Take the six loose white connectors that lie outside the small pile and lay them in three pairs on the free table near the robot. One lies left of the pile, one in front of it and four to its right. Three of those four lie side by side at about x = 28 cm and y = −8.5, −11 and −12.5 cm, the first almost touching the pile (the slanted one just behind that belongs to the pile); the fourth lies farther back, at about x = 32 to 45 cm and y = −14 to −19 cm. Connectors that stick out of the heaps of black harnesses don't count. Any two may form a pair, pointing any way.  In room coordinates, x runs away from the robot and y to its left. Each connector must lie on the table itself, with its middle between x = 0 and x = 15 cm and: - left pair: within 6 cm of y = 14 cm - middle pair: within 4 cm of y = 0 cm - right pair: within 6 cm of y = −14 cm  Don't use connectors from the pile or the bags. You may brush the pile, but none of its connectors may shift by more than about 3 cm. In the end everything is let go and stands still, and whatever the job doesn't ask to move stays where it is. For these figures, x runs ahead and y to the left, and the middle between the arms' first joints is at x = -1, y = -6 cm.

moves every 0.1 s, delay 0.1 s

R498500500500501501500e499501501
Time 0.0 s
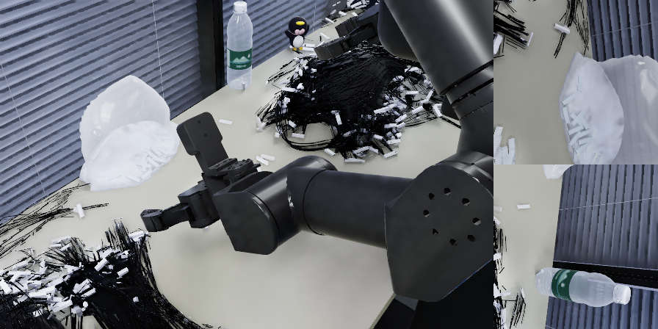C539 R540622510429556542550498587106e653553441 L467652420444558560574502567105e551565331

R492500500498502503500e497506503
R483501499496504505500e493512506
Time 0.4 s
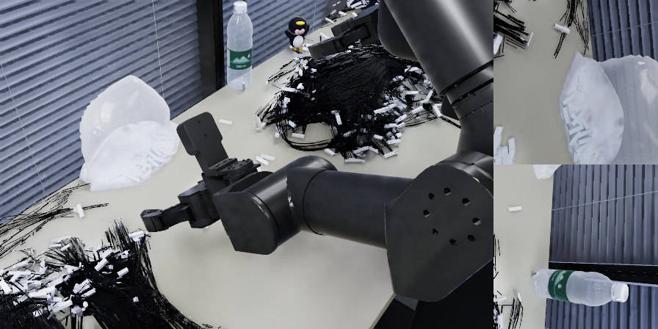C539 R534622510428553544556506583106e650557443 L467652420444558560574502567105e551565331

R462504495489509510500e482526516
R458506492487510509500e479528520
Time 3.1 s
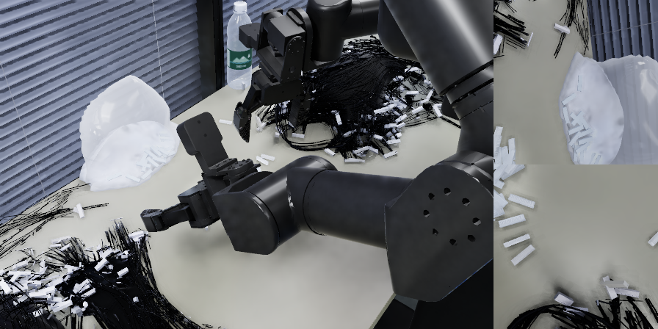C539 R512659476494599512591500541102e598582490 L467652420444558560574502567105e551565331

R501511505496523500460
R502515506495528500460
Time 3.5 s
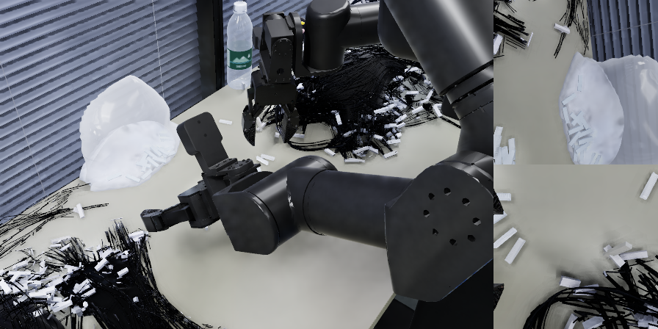C539 R513663478497600508599502510055e598584484 L467652420444558560574502567105e551565331

R502517507495532500493e492503488
R501514506496528500500
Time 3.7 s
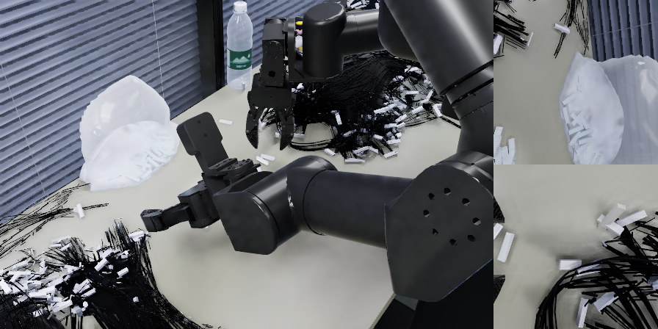C539 R513667480499600504599501485045e597585480 L467652420444558560574502567105e551565331

R499509502496520500500
R501507502497515500500
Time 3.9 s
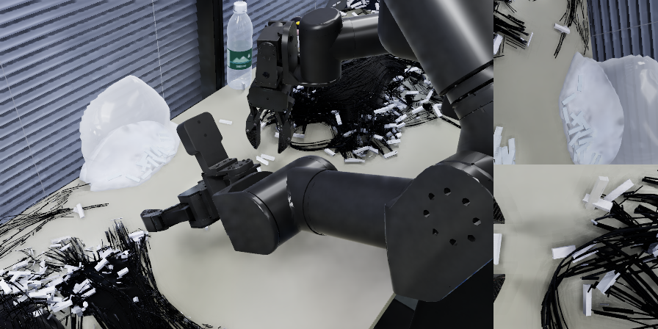C539 R513670481500600501594500465044e595586477 L467652420444558560574502567105e551565331

R500503501499508500500e496499504
Re498499508
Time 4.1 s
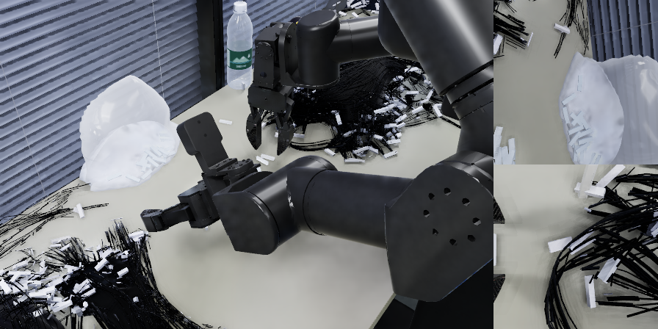C539 R513670481500600500591500459044e595586476 L467652420444558560574502567105e551565331

R499500502
hold
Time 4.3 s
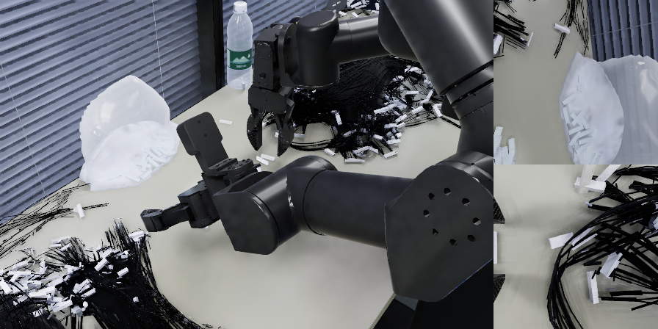C539 R513670481500600500591500458044e594586477 L467652420444558560574502567105e551565331

hold
hold
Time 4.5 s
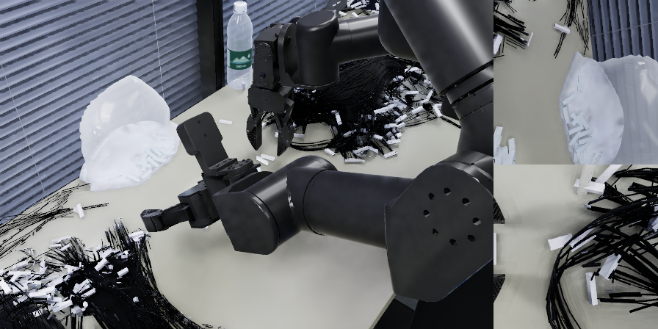C539 R513670481500600500591500458044e594586477 L467652420444558560574502567105e551565331

hold
R500505501
R500510501500499500500
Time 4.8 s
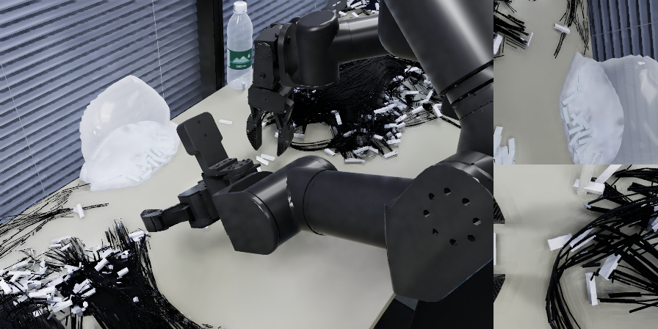C539 R513671481500600500591500458044e594586477 L467652420444558560574502567105e551565331

R500509500
R499507499e495498512
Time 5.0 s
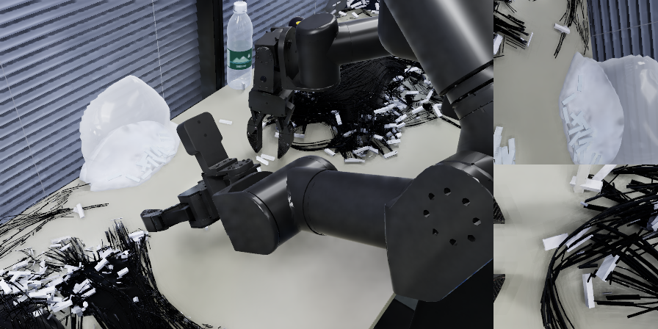C539 R514673482500600500591500459044e594586478 L467652420444558560574502567105e551565331

R498504498e495497514
R499501501
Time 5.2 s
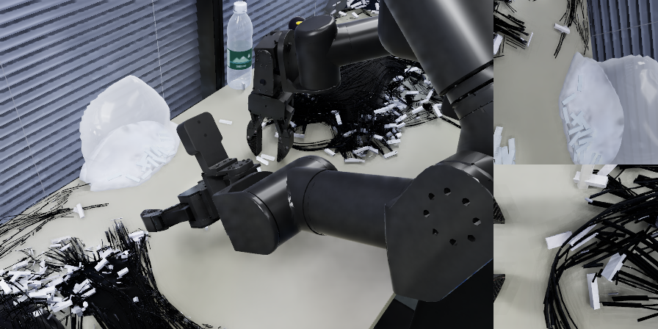C539 R513674481500600500591500459044e593585480 L467652420444558560574502567105e551565331

R499500500500500500460
R500500500500500500460
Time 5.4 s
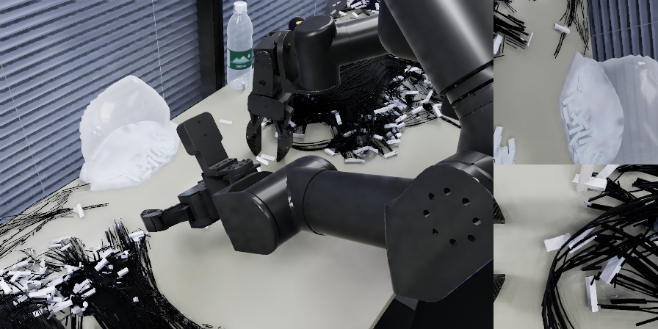C539 R513674481500600500591500459039e593585481 L467652420444558560574502567105e551565331

R501501499500500500466
R501501499500500500472
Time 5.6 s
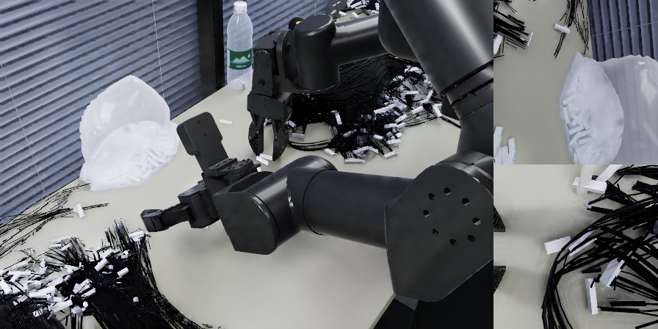C539 R513674481499600500591501459030e593585481 L467652420444558560574502567105e551565331

R502501499499500499472
R501501499499500499472
R501496499
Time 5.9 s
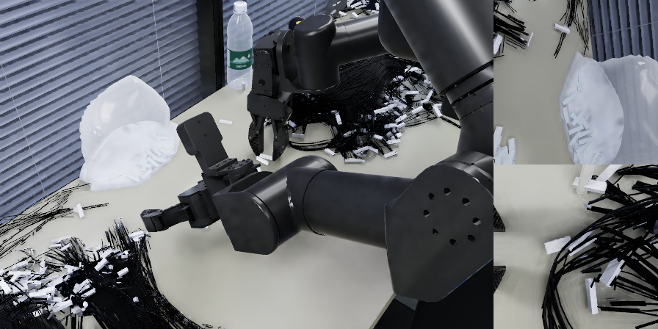C539 R513674481500600500591500459030e593585481 L467652420444558560574502567105e551565331

R501492499
R500484500e502496514
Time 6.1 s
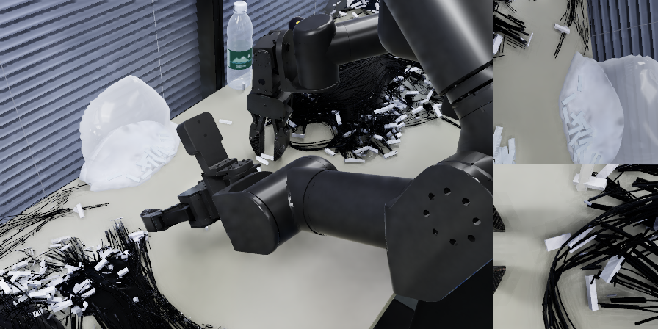C539 R513674481501600499591499459030e593585481 L467652420444558560574502567105e551565331

R498478501e501495518
R496484502
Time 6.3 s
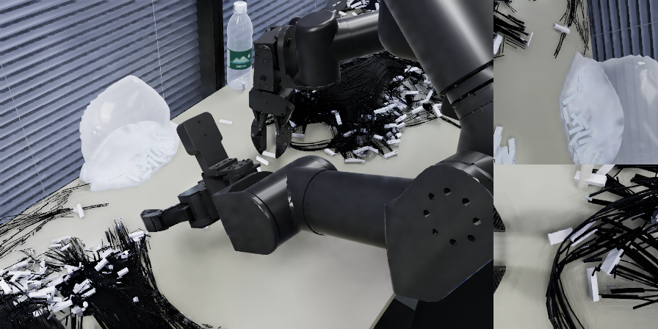C539 R514669481501600499591498458030e593584484 L467652420444558560574502567105e551565331

R495493501
R498498500
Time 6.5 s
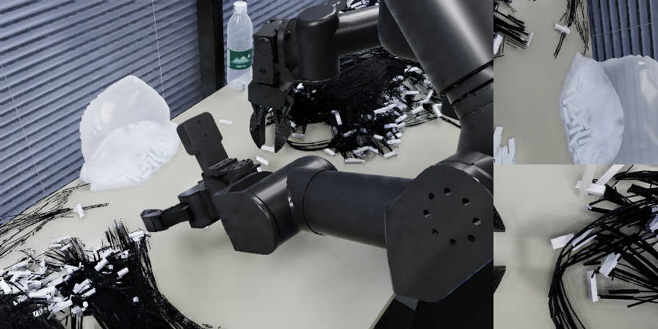C539 R514668481501600499591499459030e593584485 L467652420444558560574502567105e551565331

R498498501
R498498501
R498498501
hold
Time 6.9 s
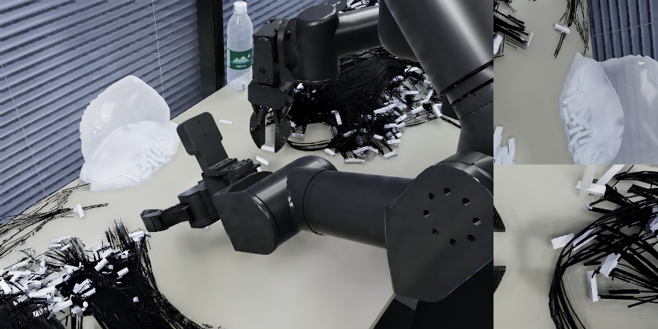C539 R513668481501600499591499459030e593584485 L467652420444558560574502567105e551565331

hold
hold
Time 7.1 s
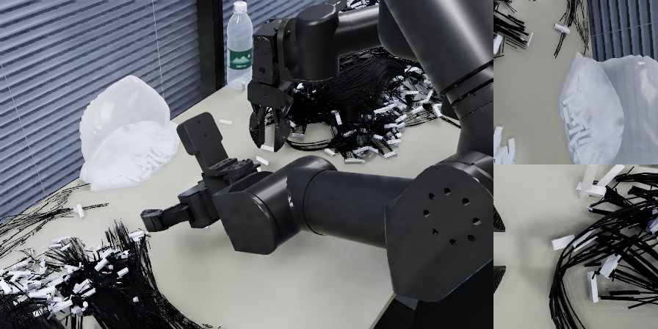C539 R513668481500600499591499459030e593584486 L467652420444558560574502567105e551565331

hold
R508499493500496501490 L506500501497498497500
R517499486500492500490 L512501503494497495500
R534500471500487500490 L519499508493495492500e496499496
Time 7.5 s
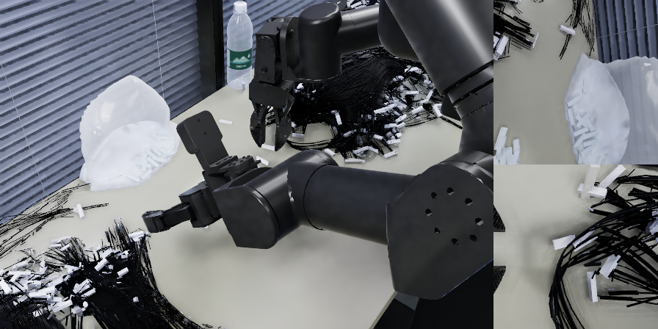C539 R515667480500600500593500462030e595584486 L468652420445561556573502569105e551565331

R543499462500484500490 L523499508491493490500e493502497
R550500455499482499490e535493508 L528497512490494488500
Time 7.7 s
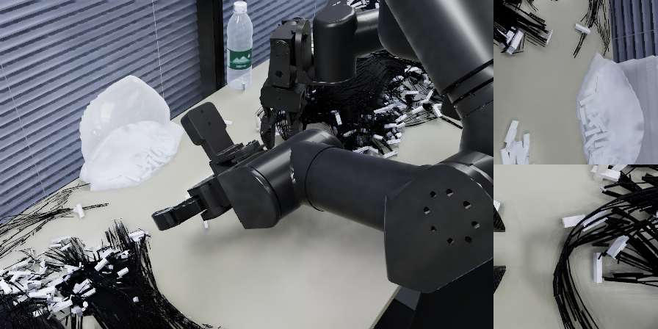C539 R524667473499600501597501474030e603583487 L473653420447571547568503573105e551565332

R549499456499482499490e531491509 L530497514490493487500
R544501462500482500490 L530497514490492486500
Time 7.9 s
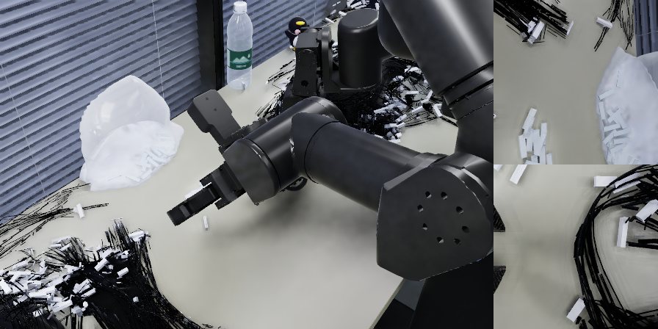C539 R531667466500600500599500483030e608582488 L478653421451578540566503575105e552567334

R539504465499482500490 L531497514490491485500e503521535
R528512475499486499490 L529496513491491484500e502520541
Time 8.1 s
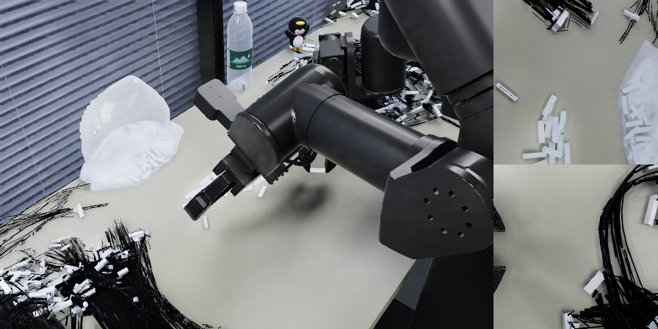C539 R539667459499600500600501496030e613580489 L485654423458586530561502579105e555570341

R518518484500489499490 L526497513492492485500
R509518493500494500490 L522497512493491487500
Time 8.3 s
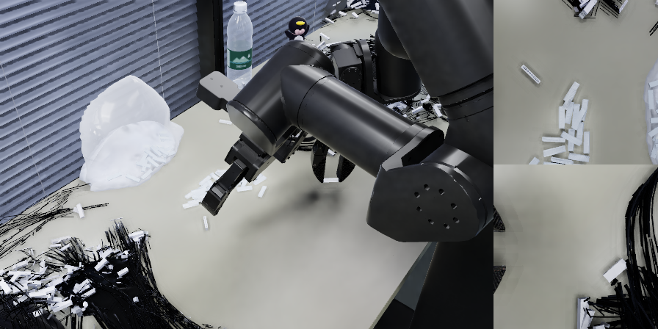C539 R544669454500600500600500506030e615579490 L493653425467592521556501583105e554574349

R504515498 L520500508492493487500
R502508500500499499515 L516502505494495489500
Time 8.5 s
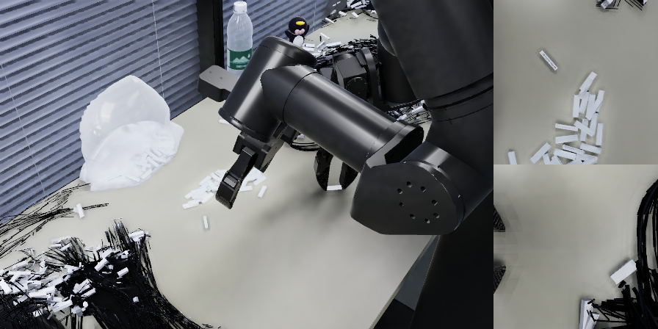C539 R545673454499600500600501509030e615579489 L499653427478597512549500587105e551578355

R501504499500499499515 L511502505496495492500
R499501499500500500512 L506501503498497496500e491504502
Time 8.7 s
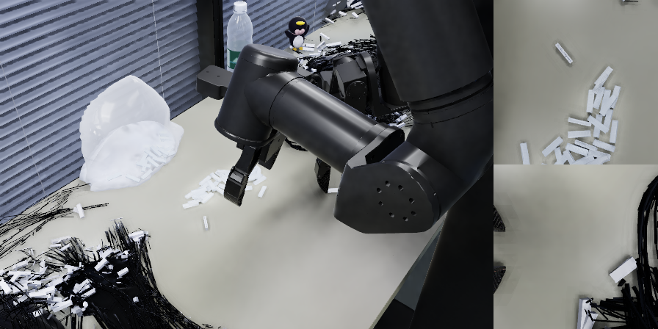C539 R546674454500600500600500510034e615579489 L501653428482598509547500588105e548580356

R500501499500500500505 L502500502e494502499
Re497500503
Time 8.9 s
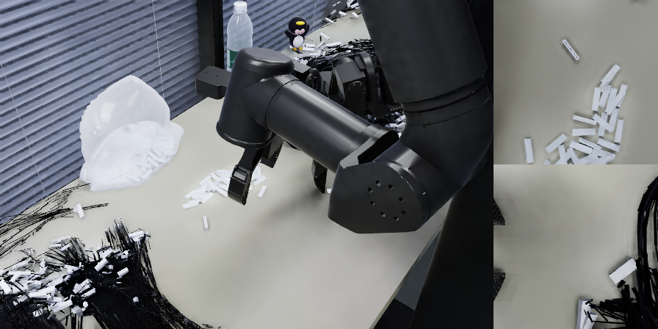C539 R546674454500600500600500510042e615579489 L502653429484598508546500589105e547580357

Re497500503
hold
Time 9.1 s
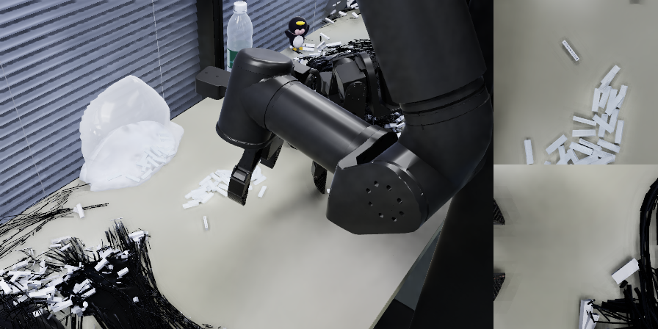C539 R546674453500600500600500510042e615579490 L502653428484598508546500589105e547581357

hold
hold
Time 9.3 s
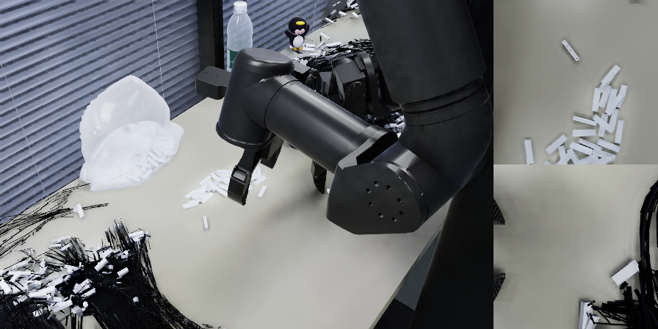C539 R545674453500600500599500510042e614579490 L502653428484598508546500589105e547581357

R499489501 L501502503499499499460
R498478502 L501503506499499498460
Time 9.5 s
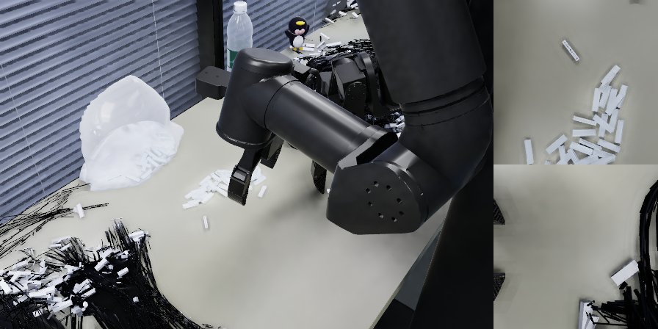C539 R546673454501600500600499510042e615579490 L502653428485599507545501589102e546581357

R479473518500502501500 L502505511500499498460e487505503
R463475533500504501500 L502507513499498498460e483506503
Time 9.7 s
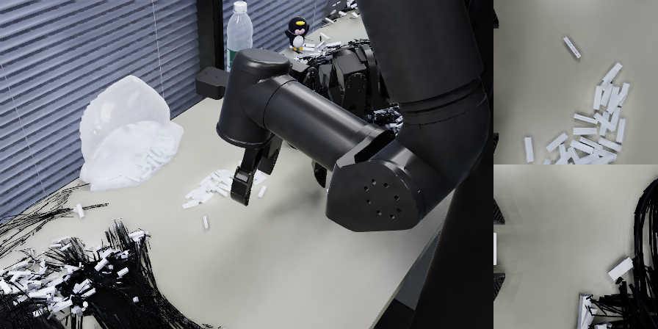C539 R545669454501600499600499510042e614579492 L503654430486599507545500589079e546581358

R448483548501507502500 L504510517498498497472
R445491550501508502500 L505511522499498496483
